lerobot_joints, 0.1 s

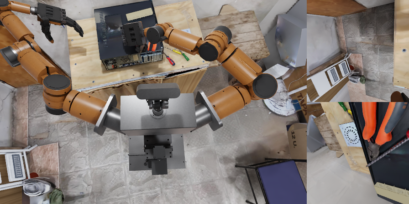R joints 18 111 118 25 -163 -23 91, 468 88 204, 44 -49 -75, -69 -72 6, 28, tips -97 -79 144, -92 -109 148, -64 -121 144, -38 -90 42, -18 -109 35. L joints -148 -22 -103 21 -83 -125 -99, 473 591 260, -51 28 -81, 61 -54 -57, 151, tips -94 47 167, -181 206 117, -157 230 115, -36 90 44, -18 109 35. Camera -262 22 1280, 27 0 -96, -4 -100 -1
{"right_j1.pos": 18.1, "right_j2.pos": 111.5, "right_j3.pos": 118.1, "right_j4.pos": 24.9, "right_j5.pos": -163.2, "right_j6.pos": -23.5, "right_j7.pos": 90.9, "right_grip.pos": 19, "right_thumb_x.pos": -97.3, "right_thumb_y.pos": -79.3, "right_thumb_z.pos": 143.6, "right_index_x.pos": -92.1, "right_index_y.pos": -109.4, "right_index_z.pos": 147.8, "right_middle_x.pos": -64.5, "right_middle_y.pos": -121.2, "right_middle_z.pos": 144.4, "right_ring_x.pos": -37.6, "right_ring_y.pos": -90.4, "right_ring_z.pos": 41.9, "right_little_x.pos": -18.5, "right_little_y.pos": -108.8, "right_little_z.pos": 35.4, "left_j1.pos": -147.6, "left_j2.pos": -22.5, "left_j3.pos": -103.3, "left_j4.pos": 20.9, "left_j5.pos": -83.4, "left_j6.pos": -125.3, "left_j7.pos": -98.7, "left_grip.pos": 100, "left_thumb_x.pos": -94.1, "left_thumb_y.pos": 46.7, "left_thumb_z.pos": 166.6, "left_index_x.pos": -181.4, "left_index_y.pos": 206.3, "left_index_z.pos": 117.1, "left_middle_x.pos": -157.5, "left_middle_y.pos": 230.5, "left_middle_z.pos": 114.8, "left_ring_x.pos": -36.4, "left_ring_y.pos": 90.3, "left_ring_z.pos": 43.7, "left_little_x.pos": -18.3, "left_little_y.pos": 109.3, "left_little_z.pos": 35.4}

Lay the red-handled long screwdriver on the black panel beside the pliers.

{"right_j1.pos": 18.8, "right_j2.pos": 111.1, "right_j3.pos": 118.2, "right_j4.pos": 26.0, "right_j5.pos": -162.8, "right_j6.pos": -23.3, "right_j7.pos": 90.6, "right_grip.pos": 29, "right_thumb_x.pos": -97.1, "right_thumb_y.pos": -76.0, "right_thumb_z.pos": 147.1, "right_index_x.pos": -99.2, "right_index_y.pos": -119.9, "right_index_z.pos": 153.0, "right_middle_x.pos": -75.5, "right_middle_y.pos": -137.4, "right_middle_z.pos": 149.5, "right_ring_x.pos": -37.8, "right_ring_y.pos": -90.5, "right_ring_z.pos": 41.3, "right_little_x.pos": -18.6, "right_little_y.pos": -109.0, "right_little_z.pos": 35.5, "left_j1.pos": -147.6, "left_j2.pos": -22.5, "left_j3.pos": -103.3, "left_j4.pos": 20.9, "left_j5.pos": -83.4, "left_j6.pos": -125.3, "left_j7.pos": -98.7, "left_grip.pos": 100, "left_thumb_x.pos": -93.3, "left_thumb_y.pos": 46.3, "left_thumb_z.pos": 166.7, "left_index_x.pos": -181.0, "left_index_y.pos": 206.0, "left_index_z.pos": 117.8, "left_middle_x.pos": -157.0, "left_middle_y.pos": 230.2, "left_middle_z.pos": 115.5, "left_ring_x.pos": -36.5, "left_ring_y.pos": 90.4, "left_ring_z.pos": 43.6, "left_little_x.pos": -18.7, "left_little_y.pos": 109.5, "left_little_z.pos": 34.7}
